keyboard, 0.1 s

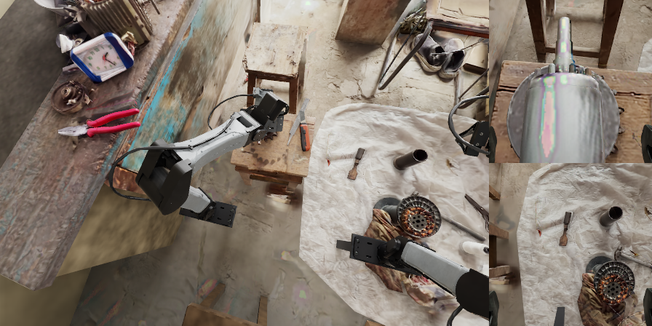R 483 476 184, 13 87 47, 97 -2 -23, 98. L -7 674 392, 7 76 65, 99 1 -13, 98. Camera 786, -10 95 31, 99 11 0

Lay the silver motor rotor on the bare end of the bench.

L> f2
